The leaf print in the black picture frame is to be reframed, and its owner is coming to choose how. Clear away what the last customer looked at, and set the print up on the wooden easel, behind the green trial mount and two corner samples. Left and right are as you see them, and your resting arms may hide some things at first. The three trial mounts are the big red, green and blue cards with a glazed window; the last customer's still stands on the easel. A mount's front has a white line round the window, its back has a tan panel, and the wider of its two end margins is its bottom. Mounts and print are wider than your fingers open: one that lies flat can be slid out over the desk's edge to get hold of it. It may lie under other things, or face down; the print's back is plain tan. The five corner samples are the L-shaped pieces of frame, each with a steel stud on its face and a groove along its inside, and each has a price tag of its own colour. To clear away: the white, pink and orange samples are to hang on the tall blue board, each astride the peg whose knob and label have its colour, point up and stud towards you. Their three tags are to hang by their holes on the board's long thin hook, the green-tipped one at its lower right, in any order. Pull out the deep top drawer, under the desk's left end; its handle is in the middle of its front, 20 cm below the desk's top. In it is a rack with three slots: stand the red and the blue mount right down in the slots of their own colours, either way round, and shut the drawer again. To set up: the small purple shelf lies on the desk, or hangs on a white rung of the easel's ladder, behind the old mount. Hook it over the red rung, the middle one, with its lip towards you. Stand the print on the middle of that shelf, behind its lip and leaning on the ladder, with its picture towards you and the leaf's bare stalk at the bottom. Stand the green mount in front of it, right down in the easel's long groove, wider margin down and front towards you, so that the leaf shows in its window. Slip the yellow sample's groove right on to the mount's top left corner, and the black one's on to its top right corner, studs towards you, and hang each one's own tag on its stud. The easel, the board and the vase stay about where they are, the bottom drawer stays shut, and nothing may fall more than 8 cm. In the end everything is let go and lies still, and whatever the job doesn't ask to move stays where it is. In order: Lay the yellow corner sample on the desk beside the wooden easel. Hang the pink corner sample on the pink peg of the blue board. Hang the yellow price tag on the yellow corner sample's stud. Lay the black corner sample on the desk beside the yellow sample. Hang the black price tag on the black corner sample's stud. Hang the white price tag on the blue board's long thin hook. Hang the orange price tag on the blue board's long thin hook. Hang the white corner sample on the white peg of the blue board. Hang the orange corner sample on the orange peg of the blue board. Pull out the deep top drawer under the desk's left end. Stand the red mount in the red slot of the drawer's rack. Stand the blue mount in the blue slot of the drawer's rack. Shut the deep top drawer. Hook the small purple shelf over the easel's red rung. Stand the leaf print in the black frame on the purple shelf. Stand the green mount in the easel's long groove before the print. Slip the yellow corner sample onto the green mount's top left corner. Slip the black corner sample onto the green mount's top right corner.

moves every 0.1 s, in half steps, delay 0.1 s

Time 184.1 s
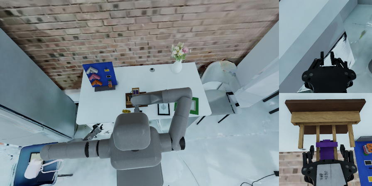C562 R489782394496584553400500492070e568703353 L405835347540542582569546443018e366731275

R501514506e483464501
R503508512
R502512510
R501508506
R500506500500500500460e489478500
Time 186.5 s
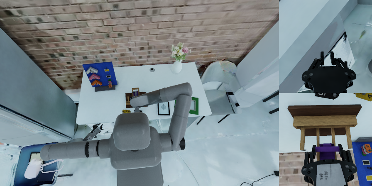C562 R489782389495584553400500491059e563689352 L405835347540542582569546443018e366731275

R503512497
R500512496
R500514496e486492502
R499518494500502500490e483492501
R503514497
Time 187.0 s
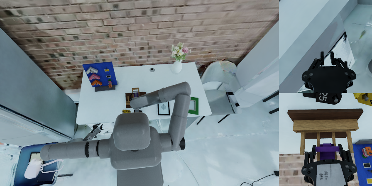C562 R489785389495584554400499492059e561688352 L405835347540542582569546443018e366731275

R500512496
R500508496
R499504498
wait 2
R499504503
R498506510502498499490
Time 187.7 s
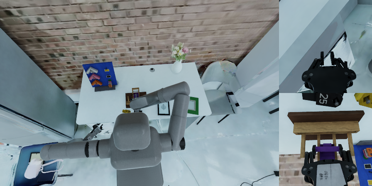C562 R490787389496584554400500492059e559688353 L405835347540542582569546443018e366731275

R499506512
R500506509
R499506512
R499506512502500499490
R500506511e489496500
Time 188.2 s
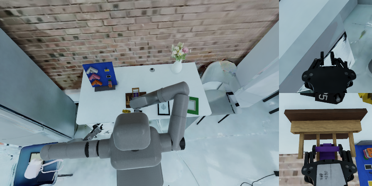C562 R489788392496583555400500492059e559689353 L405835347540542582569546443018e366731275

R499504512e491496500
R500500511
R500502511
R499504512
R500504509
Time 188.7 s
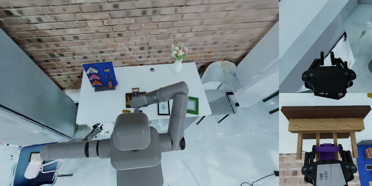C562 R489788394496583555400500492059e558689353 L405835347540542582569546443018e366731275

R499508503
R500512500
R500510500
R502512499
R502514499
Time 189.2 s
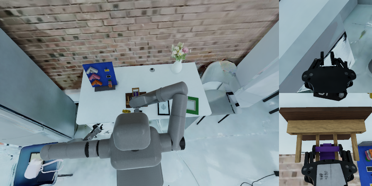C562 R489790394496583555400500491059e557690354 L405835347540542582569546443018e366731275

R502512499
R500506500
R500500500
hold
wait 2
R500500500500500500514
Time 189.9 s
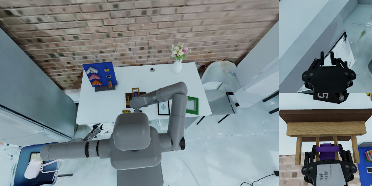C562 R489791394496583555400500492059e557690354 L405835347540542582569546443018e366731275

R500500500500500500511
R500500500500500500510
hold
hold
hold
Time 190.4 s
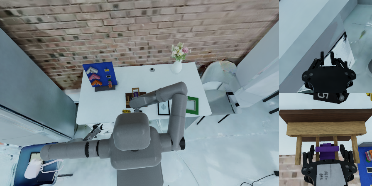C562 R489791394496583555400500492069e557689353 L405835347540542582569546443018e366731275

hold
R501484488
R501468478
R499456474
R499454474
R521456479497502503500
R541456484495504504500
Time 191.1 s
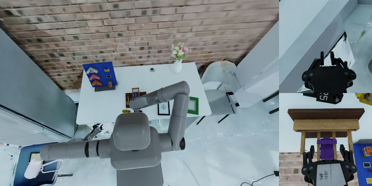C562 R491783388495584554400500492069e562685350 L405835347540542582569546443018e366731275

R558462498494504505500
R562466507494504505500
R570476524494506507500
R569482533493506508500
R569486541492506506500
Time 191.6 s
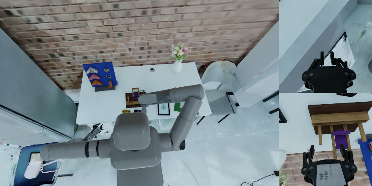C562 R504776390493587549400495494069e577682344 L405835347540542582569546443018e366731275

R566484549494506505500
R559496554494508505500
R555506559493508503500e529526491
R552530547491506500500e517534503
R547546536488506499500
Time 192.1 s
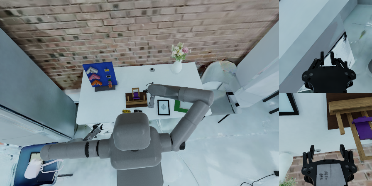C562 R519776402492590543400492499069e588685338 L405835347540542582569546443018e366731275

R549558517485504496500
R557560510485504496500
R580566493482504493500e527542492
R602570483481504491500e540548482
R608564472480504494500
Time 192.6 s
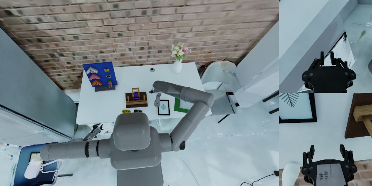C562 R538792404498596529400497502069e592692338 L405835347540542582569546443018e366731275

R608554467482502495500
R568530481489502496500
R524510494e511516491
Re505512498
hold
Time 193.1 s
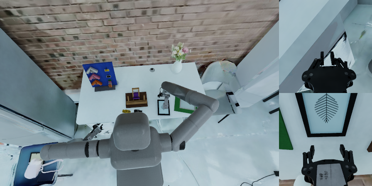C562 R551799399501598521400500503069e598697334 L405835347540542582569546443018e366731275

hold
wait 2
R502520504
R503538507
R503538503
R502528499
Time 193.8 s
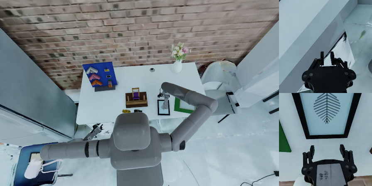C562 R552804401501598521400500503069e597700335 L405835347540542582569546443018e366731275

R499522498e501520502
R499522498e501520502
R498514490
R497504484
R497500469
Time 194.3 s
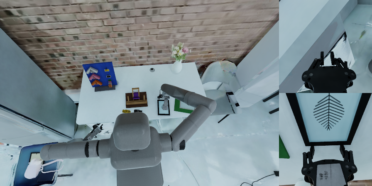C562 R552808399501598521400500503069e598703334 L405835347540542582569546443018e366731275

R497500460
R496500447
R496500443
R496500462
R497500469e517512479
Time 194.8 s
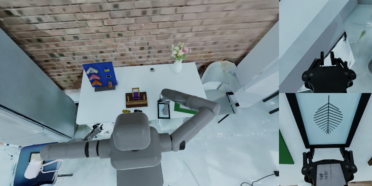C562 R551808388501598520400500503069e602703329 L405835347540542582569546443018e366731275

R499500468e518512477
R494502463
R497500473
R496502477
R498500481
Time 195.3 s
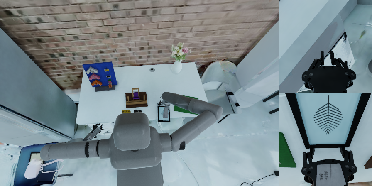C562 R551808382501598521400500503069e605705325 L405835347540542582569546443018e366731275

R499500483
R500500485
R499500483
R499500483
R498500490
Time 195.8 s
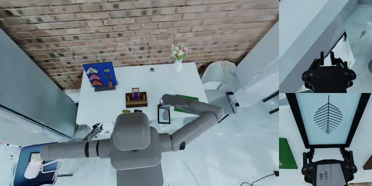C562 R551808378501598521400500503069e607705323 L405835347540542582569546443018e366731275

R498500496
hold
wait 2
R499488503
R499476507
R499468512
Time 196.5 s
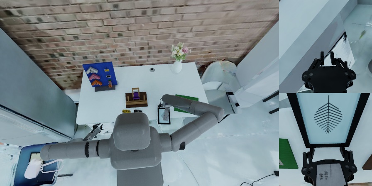C562 R551806378501598520400500503069e607704323 L405835347540542582569546443018e366731275

R499466512
R482464488491510509500
R463462466480518518500
R456470461474522525465
R458480460470524526465
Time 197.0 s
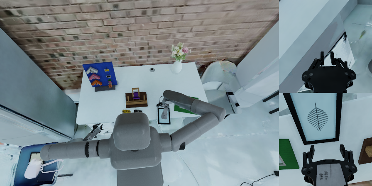C562 R544798372491599507402490514059e608703321 L405835347540542582569546443018e366731275

R461488456467526528472
R458488455463528530490
R460492454462530532500
R463494455462528532500
R464496453460528533500
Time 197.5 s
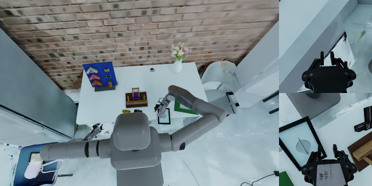C562 R534795360465592482412475541032e609704320 L405835347540542582569546443018e366731275

R464498453460528533500
R466498454460528533500e509530485
R466498454460528533500e509532485
R467498456460528533500
R467496456460528533500
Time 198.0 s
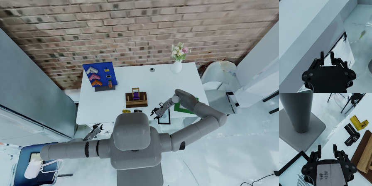C562 R522792347430562465438471573032e610710317 L405835347540542582569546443018e366731275

R471496454460528533500
R472494453460528533500
R476492452457528532500
R478488451457528532500
R480484450459528531500
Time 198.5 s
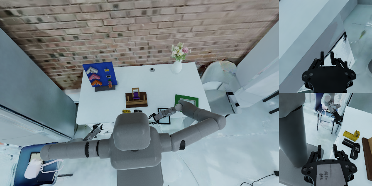C562 R515788337409527469464484592032e611715314 L405835347540542582569546443018e366731275

R482478445458528530500
R485482443457530530500e509530467
R489488446457532532500e505538472
R497502460458534530500
R501512473458532528500
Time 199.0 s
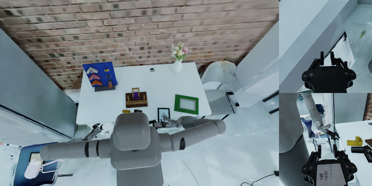C562 R511782325401488496495516599032e612724308 L405835347540542582569546443018e366731275

R506524489459534527500
R509530496460534524500e486568478
R513534499460534524500e494568443
R518530507460540524500
R521528504460540524500
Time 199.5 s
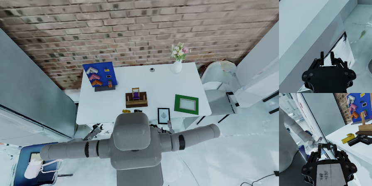C562 R514788327411471536518550585032e609738302 L405835347540542582569546443018e366731275

R524526500460540524500
R529528500462540523500
R530528500463540525500
R534528498463540525500e487528416
R538526496463540525500e486520401
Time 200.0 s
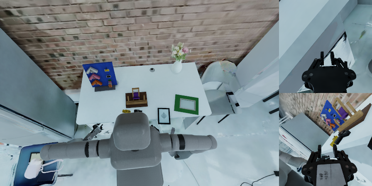C562 R521794329438471573528579555032e606748285 L405835347540542582569546443018e366731275

R551528497464542527500
R555528495467542528500
R561530499468542527500
R568530505467544530500
R567528512474540529500
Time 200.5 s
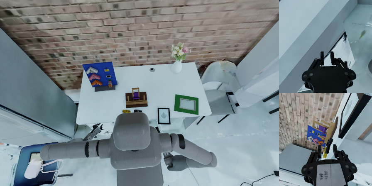C562 R536801330476486596518597518032e602750264 L405835347540542582569546443018e366731275

R563528518477536528500
R560524526480534524500e478494446
R554520528484532523500e476492445
R537510514490520513500
R512502503497506503500
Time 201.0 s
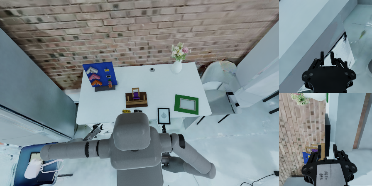C562 R549807335502499600501600501032e597749253 L405835347540542582569546443018e366731275

hold
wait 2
R500502515
R501502528
R499498533
R500498524e483502477
